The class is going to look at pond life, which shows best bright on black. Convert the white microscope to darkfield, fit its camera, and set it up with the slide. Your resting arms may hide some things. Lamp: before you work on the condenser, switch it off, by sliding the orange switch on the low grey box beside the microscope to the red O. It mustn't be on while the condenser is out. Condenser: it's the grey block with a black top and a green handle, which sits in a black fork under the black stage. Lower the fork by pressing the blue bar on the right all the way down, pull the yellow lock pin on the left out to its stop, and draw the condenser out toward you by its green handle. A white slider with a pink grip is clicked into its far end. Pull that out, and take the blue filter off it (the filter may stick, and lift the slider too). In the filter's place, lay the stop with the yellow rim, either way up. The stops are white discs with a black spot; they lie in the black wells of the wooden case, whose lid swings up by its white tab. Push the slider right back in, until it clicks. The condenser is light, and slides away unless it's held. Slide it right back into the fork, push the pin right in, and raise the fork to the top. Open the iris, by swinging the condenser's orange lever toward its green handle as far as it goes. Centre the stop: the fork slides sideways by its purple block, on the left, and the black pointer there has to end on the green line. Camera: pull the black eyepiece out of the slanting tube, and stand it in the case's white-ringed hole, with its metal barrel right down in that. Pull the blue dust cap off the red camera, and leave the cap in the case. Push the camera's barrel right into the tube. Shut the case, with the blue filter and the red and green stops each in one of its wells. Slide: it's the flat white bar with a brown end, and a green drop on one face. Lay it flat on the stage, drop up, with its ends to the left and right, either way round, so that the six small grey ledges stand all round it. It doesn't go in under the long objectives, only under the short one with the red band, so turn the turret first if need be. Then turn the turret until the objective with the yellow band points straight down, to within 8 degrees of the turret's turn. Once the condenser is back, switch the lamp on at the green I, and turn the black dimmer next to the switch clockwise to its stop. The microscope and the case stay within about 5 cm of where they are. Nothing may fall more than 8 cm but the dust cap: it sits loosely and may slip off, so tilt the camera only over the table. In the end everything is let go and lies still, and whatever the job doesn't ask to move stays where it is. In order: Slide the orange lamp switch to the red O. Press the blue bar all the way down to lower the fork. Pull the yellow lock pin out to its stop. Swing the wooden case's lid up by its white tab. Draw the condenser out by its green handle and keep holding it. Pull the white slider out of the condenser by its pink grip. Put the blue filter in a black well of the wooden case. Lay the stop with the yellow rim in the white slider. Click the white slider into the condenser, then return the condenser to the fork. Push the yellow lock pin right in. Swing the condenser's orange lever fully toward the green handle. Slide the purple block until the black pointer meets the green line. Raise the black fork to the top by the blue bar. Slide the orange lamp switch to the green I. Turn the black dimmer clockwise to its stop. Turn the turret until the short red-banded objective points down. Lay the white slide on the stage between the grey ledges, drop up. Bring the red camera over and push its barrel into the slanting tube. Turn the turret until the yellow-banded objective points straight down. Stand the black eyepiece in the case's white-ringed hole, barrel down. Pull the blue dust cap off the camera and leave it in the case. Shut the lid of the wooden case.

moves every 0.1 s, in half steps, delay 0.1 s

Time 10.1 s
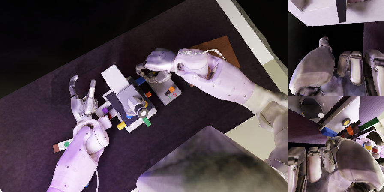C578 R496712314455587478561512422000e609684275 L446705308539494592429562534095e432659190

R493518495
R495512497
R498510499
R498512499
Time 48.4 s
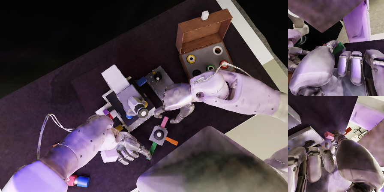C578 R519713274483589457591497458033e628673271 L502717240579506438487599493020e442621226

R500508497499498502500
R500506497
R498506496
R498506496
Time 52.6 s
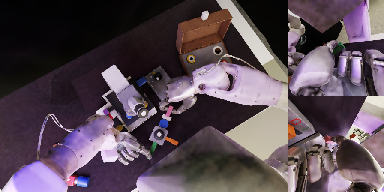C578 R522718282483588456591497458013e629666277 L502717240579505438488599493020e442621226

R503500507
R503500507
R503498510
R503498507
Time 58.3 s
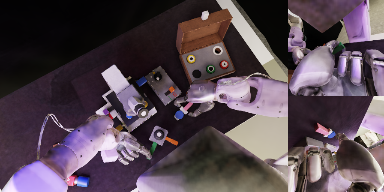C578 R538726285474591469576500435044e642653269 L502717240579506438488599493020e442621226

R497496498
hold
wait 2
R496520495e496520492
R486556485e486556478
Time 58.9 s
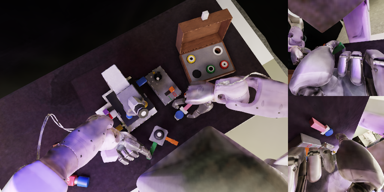C578 R537725283475591468577499436044e642656268 L502717240579506438488599493020e442621226

R481560479e481562475
R486528488e489530488
R497504498
hold
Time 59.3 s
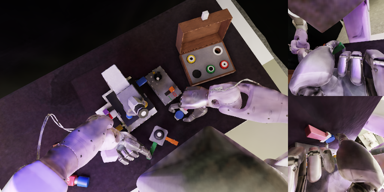C578 R535734281475591468577499437044e639664265 L502717240579506438488599493020e442621226

hold
hold
R500500500500500500479
R500500500500500500479
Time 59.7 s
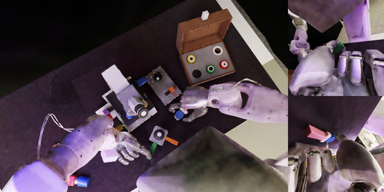C578 R535734281475591468577499437039e639664265 L502717240579506438488599493020e442621226

R500500500500502500491
hold
hold
hold
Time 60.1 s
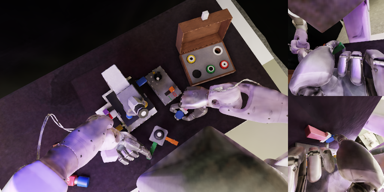C578 R535734281475591468577499436030e640663265 L502717240579506438488599493020e442621226

R500490500500500500506
R500480500
R500478500
R500478500
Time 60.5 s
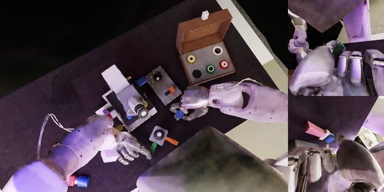C578 R534730281474591468577499436030e640662266 L502717240579506438488599493020e442621226

R500488500
hold
hold
hold
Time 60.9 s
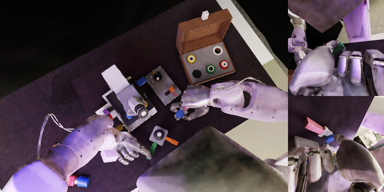C578 R534729281474591468577499436030e641660266 L502717240579506438488599493020e442621226

R505480513500504500500e508484503
R510444531500510500500e516458509
R510440531500510497500e515452513
R506472512e507476507
R502494501
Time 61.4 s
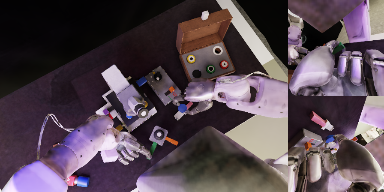C578 R536720286473591469573498432030e643654268 L502717240579506438488599493020e442621226

hold
hold
hold
R504504525502506501500e499508494
R518512589504522501500e498528482
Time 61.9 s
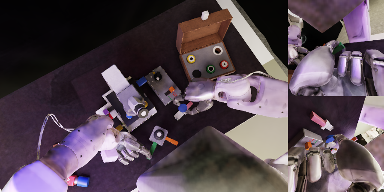C578 R536719287473591470572498431030e643654267 L502717240579506438488599493020e442621226

R546520647504538501500e494548467
R575524665502550501500e492556455
R589526641496548502500e491550457
R569520586496532502500e494534471
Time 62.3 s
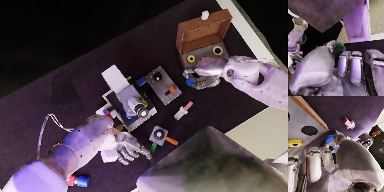C578 R548723316465592481549500413030e642662261 L502717240579506438488599493020e442621226

R530508531499514502500e498514486
R505502503
hold
hold
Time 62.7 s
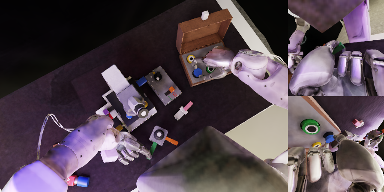C578 R554725324463591483540500408030e641666258 L502717240579506438488599493020e442621226

hold
R500502500
R500506500498500503500
R500508500
R500508500499500504500
R500506500
R500506500500500503500
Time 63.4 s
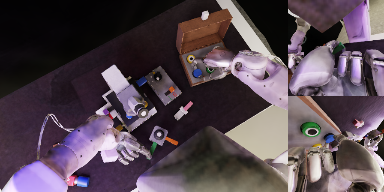C578 R554727323461590482540499408030e641667257 L502717240579506438488599493020e442621226

R500506500
R500506500
R499506502
R499504502
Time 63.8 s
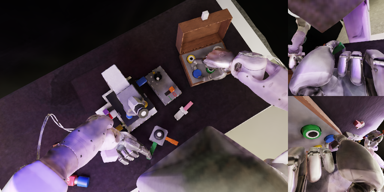C578 R554728323460590482540500408030e640668257 L502717240579506438488599493020e442621226

hold
hold
hold
hold
R500500500500500500516
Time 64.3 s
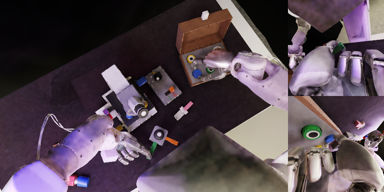C578 R554729324460590483540500408030e640668257 L502717240579506438488599493020e442621226

R500500500500500500516
R500500500500500500510
hold
hold
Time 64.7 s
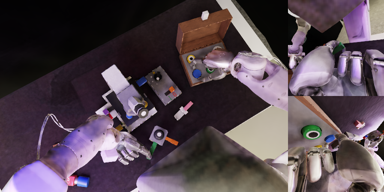C578 R554729324460590483540500408042e640668257 L502717240579506438488599493020e442621226

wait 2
R506490502
R510478502
R512476504
R512476504
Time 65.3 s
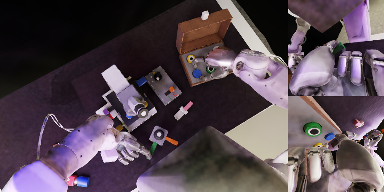C578 R555726324459590483540501408042e641666257 L502717240579506438488599493020e442621226

R510476502
R510476502
R512476504
R510480502
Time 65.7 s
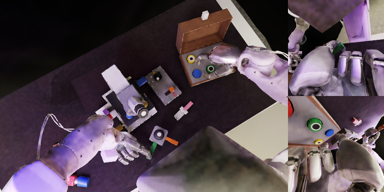C578 R558720325459590483540501408042e643664257 L502717240579506438488599493020e442621226

R504492501
hold
hold
hold
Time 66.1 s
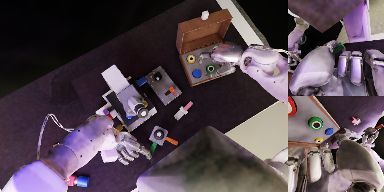C578 R558719326459590483540500408042e643663257 L502717240579506438488599493020e442621226

hold
R497500500e498500503
R489504505501496498500e494504513
R482510512502492497500e486508524
R475512519503490492500e479510534
R473512525505490489500e476508542
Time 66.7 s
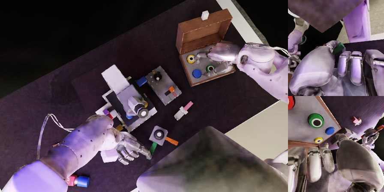C578 R556720327462591482544500410042e641664260 L502717240579506438488599493020e442621226

R474510530506488487500e473504545
R476508534508488486500e472500546
R481504538509490487500e473494545
R489502536510492485500e477490540
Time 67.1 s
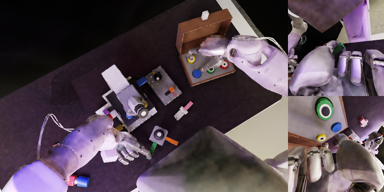C578 R550723333472595484551500414042e636665269 L502717240579506438488599493020e442621226

R496500534508494486500e481490533
R499498529506496487500e484490526
R502498518505496493500e491494516
R501500508e497498505
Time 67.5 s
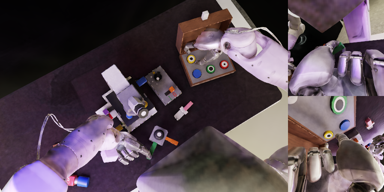C578 R549723340482598488555499416042e632663276 L502717240579506438488599493020e442621226

hold
hold
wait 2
R498510499e496506499
R494532498e490516498
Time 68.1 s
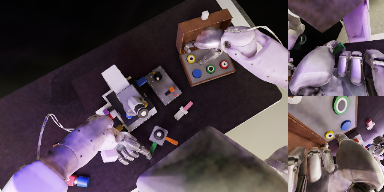C578 R549723340483598488555500417042e632663276 L502717240579506438488599493020e442621226

R492536494e488518499
R495518497e494510498
hold
hold
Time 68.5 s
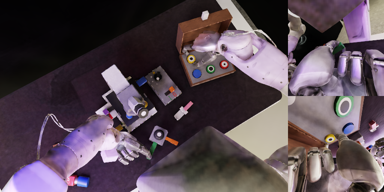C578 R549728340483598488555500417042e630665276 L502717240579506438488599493020e442621226

hold
hold
R500500500500500500480
R500500500500500500480
R500500500500500500492
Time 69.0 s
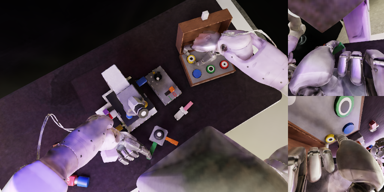C578 R549728340482598488555500417031e630665276 L502717240579506438488599493020e442621226

hold
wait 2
R500488500500500500507
R500478500
R500474500
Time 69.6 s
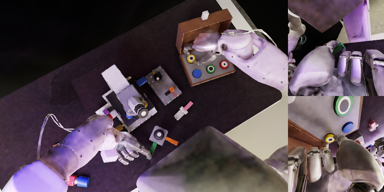C578 R548727340482598488555500417030e631665276 L502717240579506438488599493020e442621226

R500474500
R502486501
hold
hold
